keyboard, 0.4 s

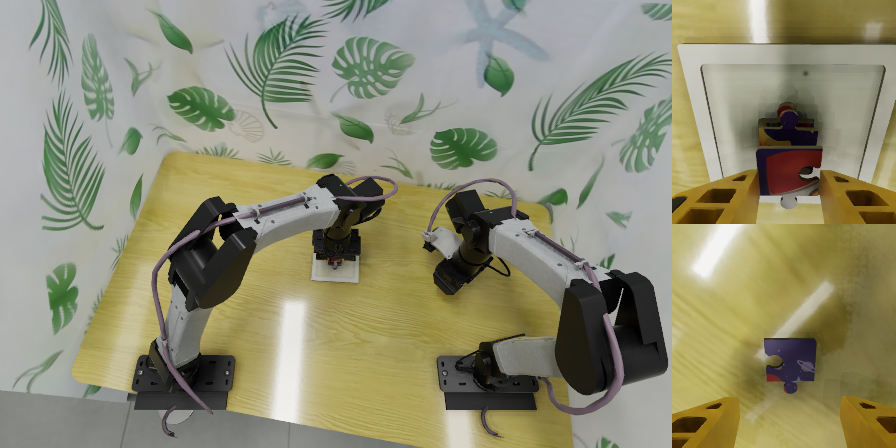R 274 803 291, 0 100 -1, 77 1 64, 49. L 9 804 341, -1 100 -1, 100 1 -4, 29. Camera 844, 1 88 47, 100 -1 0

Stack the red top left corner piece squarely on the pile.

L> f2 x6
